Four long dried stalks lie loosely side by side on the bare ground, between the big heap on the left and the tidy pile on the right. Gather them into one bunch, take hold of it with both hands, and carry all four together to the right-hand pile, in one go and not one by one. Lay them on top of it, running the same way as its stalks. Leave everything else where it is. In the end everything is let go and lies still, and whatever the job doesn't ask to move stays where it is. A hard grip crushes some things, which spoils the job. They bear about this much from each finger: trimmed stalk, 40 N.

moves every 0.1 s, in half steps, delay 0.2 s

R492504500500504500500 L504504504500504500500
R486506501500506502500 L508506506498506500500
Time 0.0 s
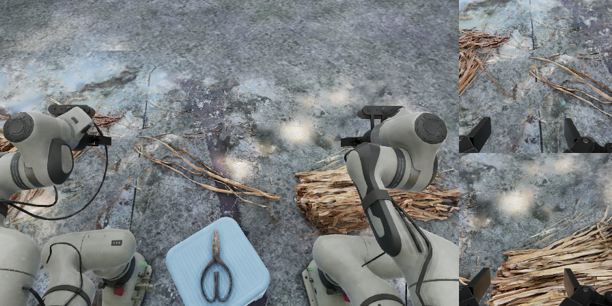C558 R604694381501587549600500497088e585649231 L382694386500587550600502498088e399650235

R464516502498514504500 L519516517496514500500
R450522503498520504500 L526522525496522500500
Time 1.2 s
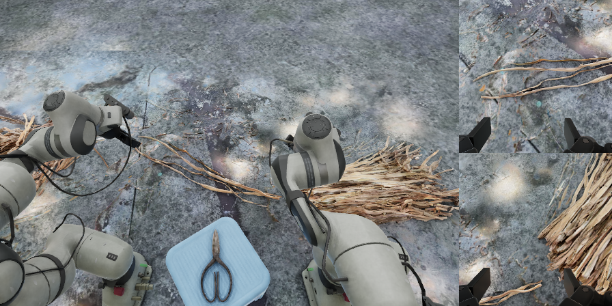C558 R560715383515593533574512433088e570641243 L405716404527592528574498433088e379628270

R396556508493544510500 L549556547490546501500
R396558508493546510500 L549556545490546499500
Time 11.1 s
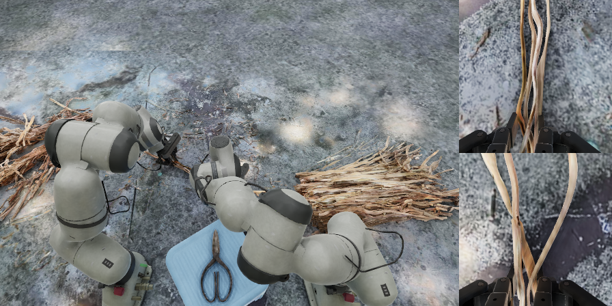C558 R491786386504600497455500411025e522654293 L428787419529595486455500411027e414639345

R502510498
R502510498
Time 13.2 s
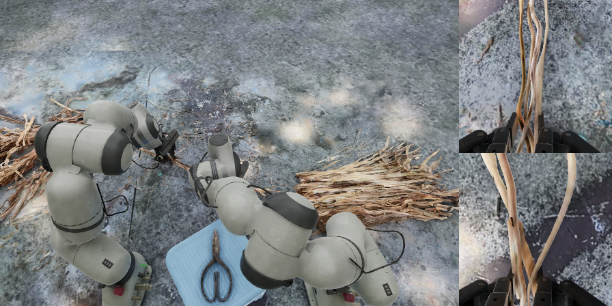C558 R491781386505600499455501411025e524652291 L428781418529594485454500411027e412635341

R502496500 L502500504
L500500504
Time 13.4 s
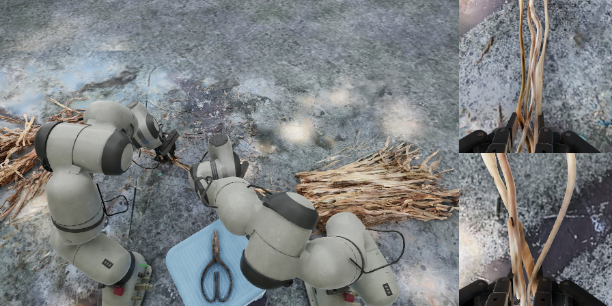C558 R491781386505600499455501411025e524652291 L428781418529594485454500411027e412635341

hold
hold
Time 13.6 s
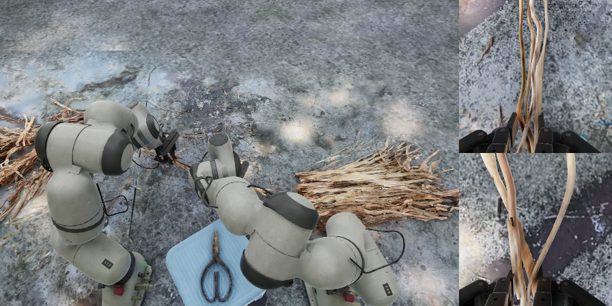C558 R491780386505600499455501411025e524652291 L428780418529595485454500411027e412635341

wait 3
R500494498 L500496502
R500488498 L500488502
R500470498 L500470502
R500458498 L498456498
R502440498 L500436496
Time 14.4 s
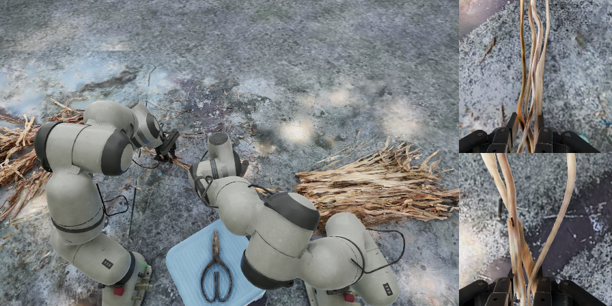C558 R491778386505600499455501411025e525651290 L428779419529595486455500411027e412635340

R504430498 L500428494498498498490
R510410501498496500490 L504408492498496500490
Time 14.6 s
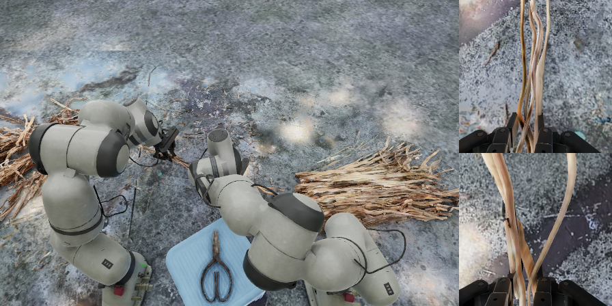C558 R491773386505600499455501411025e527649289 L428774419529595486455500411027e410633337

R516400505498492500490 L505398490498494500490
R529390508500490500490 L515388485500492500490
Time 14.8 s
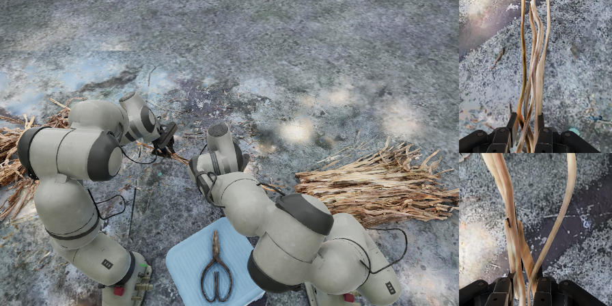C558 R491766386505600499455501411024e530646287 L428766419529595486456500410027e407630332

R537388510500488500490 L521390481500490500490
R555394509500486498490 L536396474500488500490
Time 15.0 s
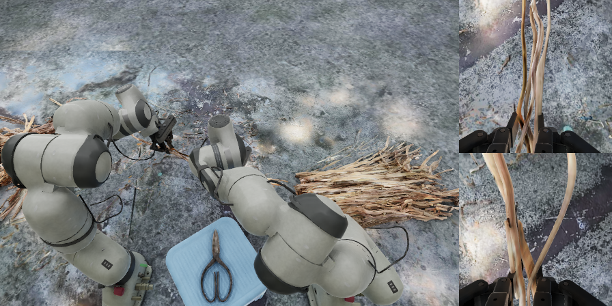C558 R493755387505600498458501409024e535642286 L429755418530595486458500409027e403627326

R567400510500484498490 L548402469498486500490
R587416507500482500490 L568418464498484500490
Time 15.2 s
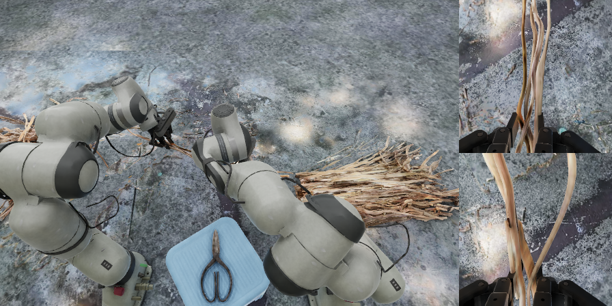C558 R497743388505600499461501408024e540638284 L432743417531594488462501407027e400624318

R597426506500480500490 L578428459498482502490
R609444508500478500490 L590446457500482502490
